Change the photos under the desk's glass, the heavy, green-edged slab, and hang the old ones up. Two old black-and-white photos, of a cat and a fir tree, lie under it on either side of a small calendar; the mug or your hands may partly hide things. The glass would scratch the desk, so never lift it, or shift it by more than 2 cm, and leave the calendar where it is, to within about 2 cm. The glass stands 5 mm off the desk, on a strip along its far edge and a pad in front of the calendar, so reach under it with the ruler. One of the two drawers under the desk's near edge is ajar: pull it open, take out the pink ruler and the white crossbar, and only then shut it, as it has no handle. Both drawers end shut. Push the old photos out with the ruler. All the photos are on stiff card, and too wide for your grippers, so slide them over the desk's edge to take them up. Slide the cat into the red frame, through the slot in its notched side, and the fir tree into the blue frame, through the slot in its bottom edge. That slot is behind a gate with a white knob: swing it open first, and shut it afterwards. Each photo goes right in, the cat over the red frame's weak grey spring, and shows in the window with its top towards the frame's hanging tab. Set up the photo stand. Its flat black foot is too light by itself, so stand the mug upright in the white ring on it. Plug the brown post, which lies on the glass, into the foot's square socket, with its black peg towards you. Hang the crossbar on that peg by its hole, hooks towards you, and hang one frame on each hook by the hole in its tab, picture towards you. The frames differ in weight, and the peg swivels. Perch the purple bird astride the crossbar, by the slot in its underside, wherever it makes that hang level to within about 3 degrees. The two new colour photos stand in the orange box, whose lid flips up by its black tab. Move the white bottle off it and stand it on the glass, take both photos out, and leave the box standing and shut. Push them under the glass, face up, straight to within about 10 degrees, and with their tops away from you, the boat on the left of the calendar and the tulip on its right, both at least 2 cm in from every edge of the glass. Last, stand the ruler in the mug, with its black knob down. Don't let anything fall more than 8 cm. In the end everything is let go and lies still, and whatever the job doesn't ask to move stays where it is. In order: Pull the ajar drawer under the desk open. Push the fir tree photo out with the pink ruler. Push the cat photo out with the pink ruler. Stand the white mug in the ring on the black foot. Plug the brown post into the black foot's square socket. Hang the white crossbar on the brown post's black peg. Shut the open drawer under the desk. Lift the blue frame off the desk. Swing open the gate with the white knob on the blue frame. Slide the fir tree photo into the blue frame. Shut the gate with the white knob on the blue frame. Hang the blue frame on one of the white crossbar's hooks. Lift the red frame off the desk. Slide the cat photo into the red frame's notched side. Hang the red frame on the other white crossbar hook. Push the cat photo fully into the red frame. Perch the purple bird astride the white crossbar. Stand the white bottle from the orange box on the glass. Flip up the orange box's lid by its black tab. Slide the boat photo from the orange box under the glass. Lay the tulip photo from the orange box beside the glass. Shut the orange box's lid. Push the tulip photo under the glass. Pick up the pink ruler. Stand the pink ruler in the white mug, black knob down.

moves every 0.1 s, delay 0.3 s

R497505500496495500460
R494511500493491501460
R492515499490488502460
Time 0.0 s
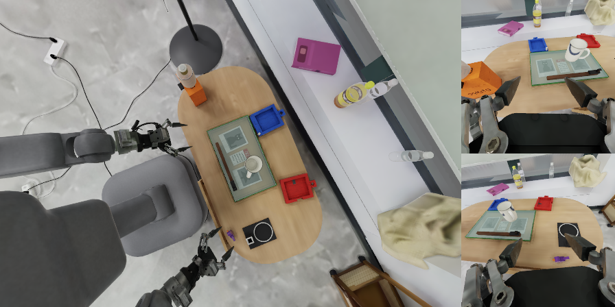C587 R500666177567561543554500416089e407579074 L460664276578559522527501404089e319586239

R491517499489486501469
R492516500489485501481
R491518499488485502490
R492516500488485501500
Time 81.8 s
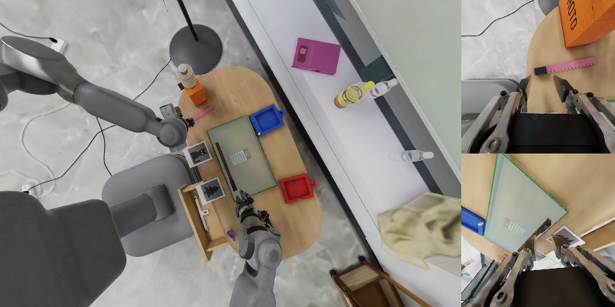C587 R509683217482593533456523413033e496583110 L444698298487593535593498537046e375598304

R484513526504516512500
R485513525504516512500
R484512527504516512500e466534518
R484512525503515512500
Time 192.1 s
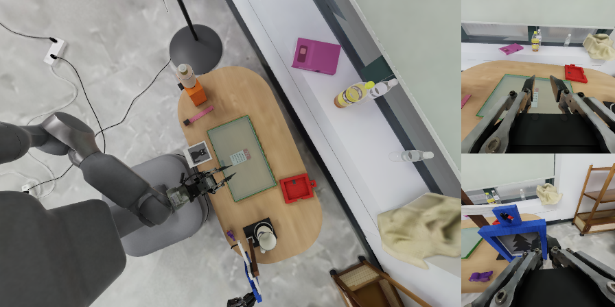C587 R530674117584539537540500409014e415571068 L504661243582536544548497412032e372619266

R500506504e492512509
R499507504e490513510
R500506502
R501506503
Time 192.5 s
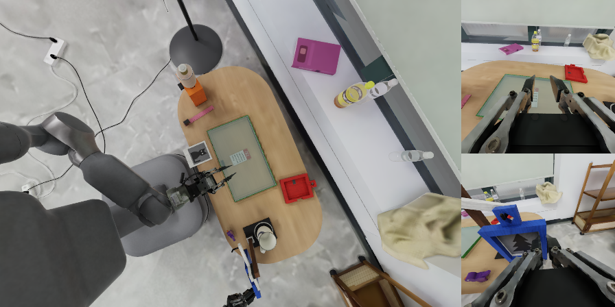C587 R530678118584539537540500408014e413576071 L504661243582536544548497412032e372619266

R500507504
R500505502
R501503500e494506506
R501501500e494505505
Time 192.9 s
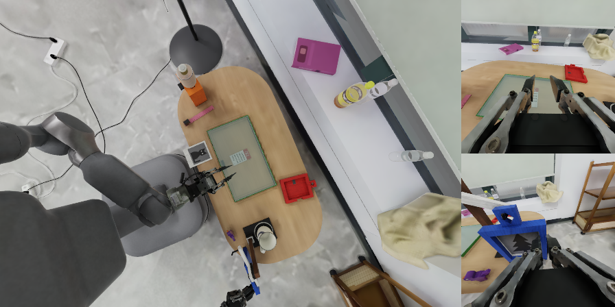C587 R530680119584539537540500408014e411580073 L504661243582536544548497412032e372619266

hold
hold
hold
hold
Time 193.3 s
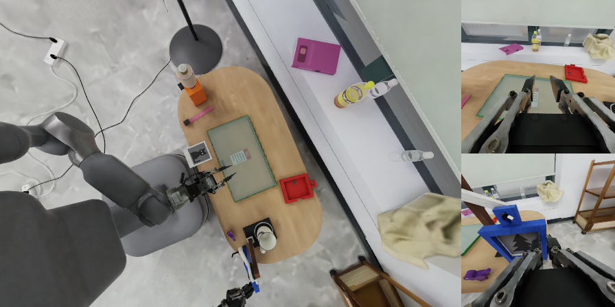C587 R529681120584539537540501408014e409582075 L504661243582536544548497412032e372619266

R500500499500501500523 L491500512499501502500
R500500499500501500523 L482499524498502505500
R500500500500500500519 L477498532499502505500
R500501501500500500507 L479495530498502504500
Re494504505 L481497526498501505500
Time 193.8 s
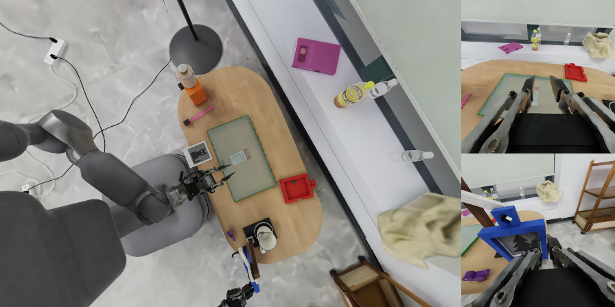C587 R530681120585539536539500408022e409582075 L501662245582539542547497412032e370617269

R488496496e486496502 L481495527499501505500e478482520
R477490491 L479496526498502504500e475478521
R473490490 L478498527499501504500
R472490503 L476497523499501504500
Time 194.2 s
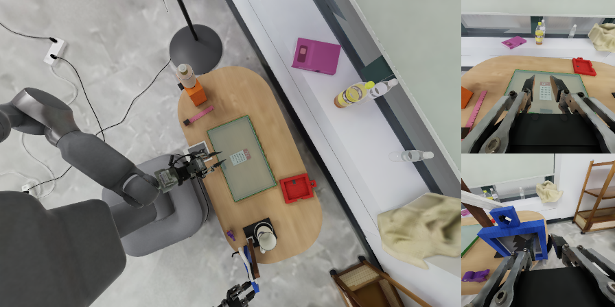C587 R529681119585539536539500408035e408582076 L493661257580546539545498411032e361610281

R471488515e473487505 L473497519499502504500
R471487520e471489508 L473497518499501503500
R477488522 L473498514499501503500
R481490528 L471499511
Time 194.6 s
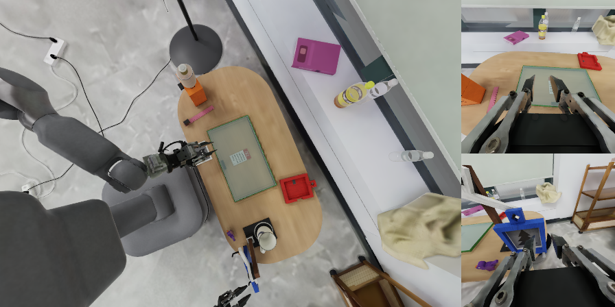C587 R520676118585539536539500408035e401576075 L483660266578552536543499410032e353600289

R481490534 L469499511499501502500
R486494523 L479500506
R486494523 L484499506500501502500e490484506
R484493527e483500512 L481499506e489482506
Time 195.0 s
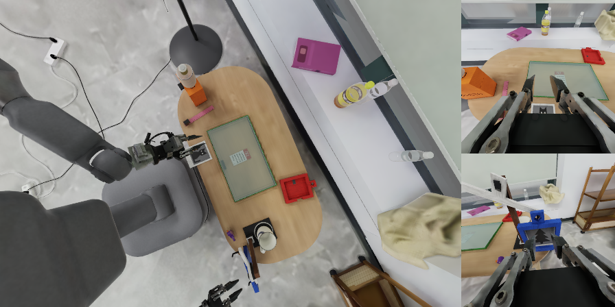C587 R511672128585539536539499408035e392573078 L471660271576555534542499409032e346589297

R480492535e480500514 L477500508500500502500
R488494521 L485500504
R488494522 L495499502
R485493528
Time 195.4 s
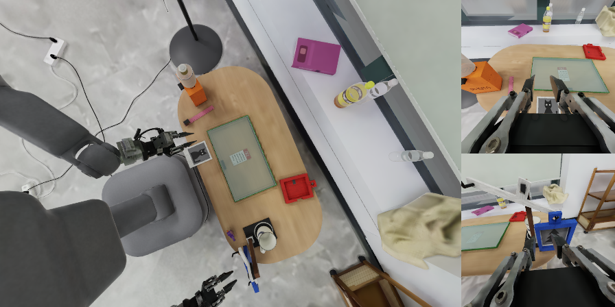C587 R506669138585539536539499408035e387573081 L463660274575557533541499409032e342582300

R481492536
R488494523
R492496524501500502500
R494496531
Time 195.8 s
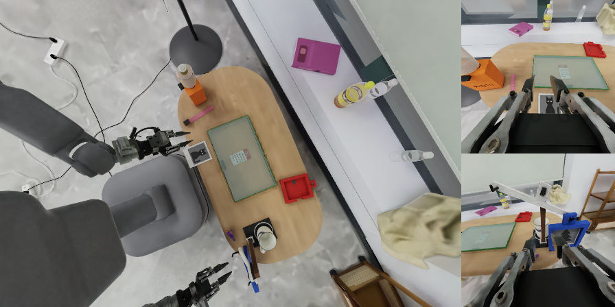C587 R500666147585539536539499408035e382573084 L461659274575558533541499409032e341579302

R493493540501500502500
R496494526
R502496526500500502500
R507500531499501504500e508518506
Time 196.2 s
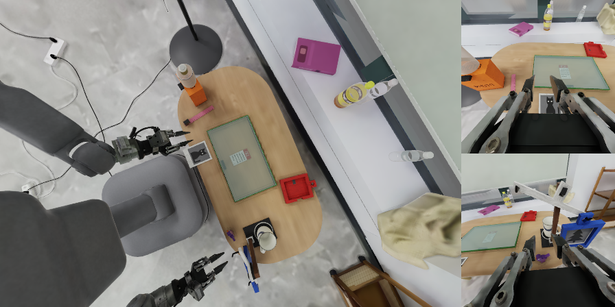C587 R497665158584541535539500408035e379574088 L461659274575558533541499409032e341579302

R510496540500501503500e512523507
R506496528
R510499525501500502500
R516504527499501505500
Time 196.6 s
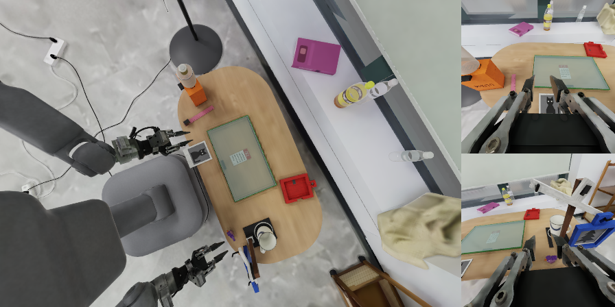C587 R498665169583545533537500407035e379580092 L461659274575558533541499409032e341578302

R522501534500501505500e522532513
R515497524e521521503
R515499524500499502500
R518505526498500505500
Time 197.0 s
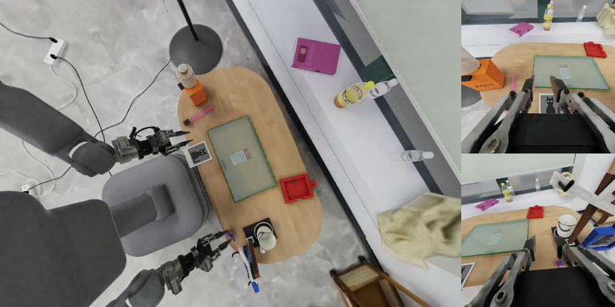C587 R502666179580551531536500407035e383588096 L461659274575558533541499409032e341578302

R525503531499501504500
R517500522e525521508
R517502521500501503500e529520506
R520506525498500505500
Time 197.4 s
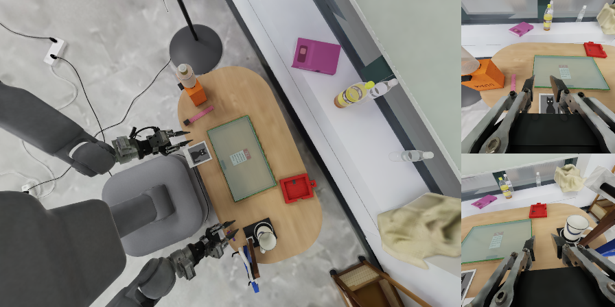C587 R509667188577556530536500407035e390598101 L461659274575558533541499409032e341578302

R527503530499500505500
R518502520e529517510
R521503516500501502500e534514506
R525509517498500504500
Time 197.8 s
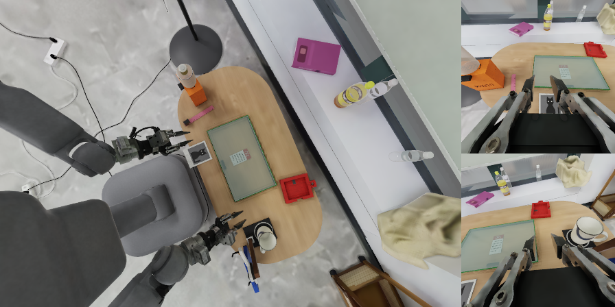C587 R516670197574562527534501406035e401608108 L461659274575558533541499409032e341578302

R532507521498500505500
R522503513499501503500e534510508
R524504508499501502500e539507502
R528511508498500504500
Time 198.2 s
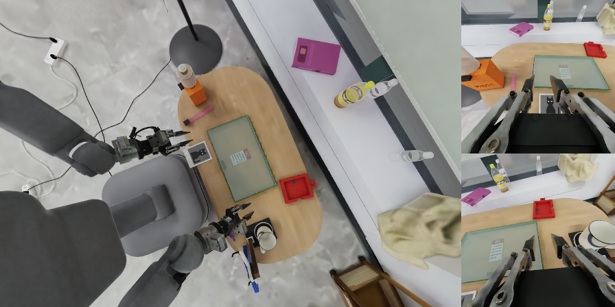C587 R525673204570567526533501406035e413615114 L461659274575558533541499409032e341578302

R536511509498501505500
R524505506e535503505
R524506503499501502500e539499497
R529512500497499503500
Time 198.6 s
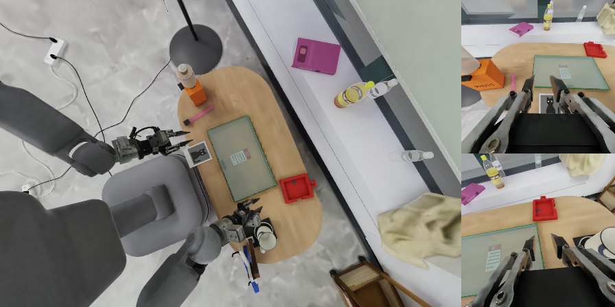C587 R535676208566571523532501405035e426618119 L461659274575558533541499409032e341578302

R537512499497500504500
R525507499
R524507499499501502500e535493497
R527513499499501505500e544490497
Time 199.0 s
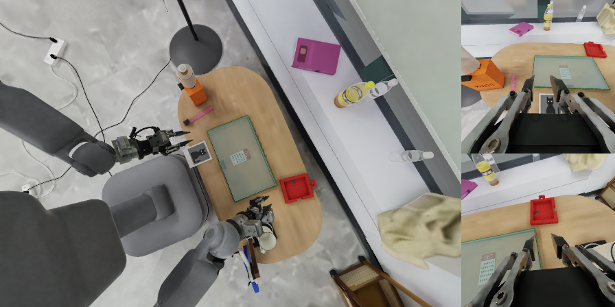C587 R546680209562575521531501405035e440619122 L461659274575558533541499409032e341578302

R539511493497500503500
R526506496
R522509497498501503500
R527514498498501505500e539487505
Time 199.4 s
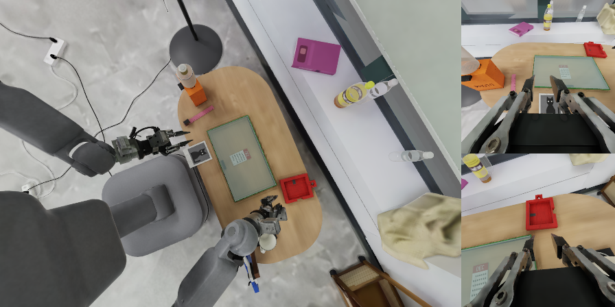C587 R556684208558579519529502404035e453617124 L461659274575558533541499409032e341578302

R536513498498501505500e547482506
R528506493497500501500
R524507496498500502500
R525513498498500504500e532484510
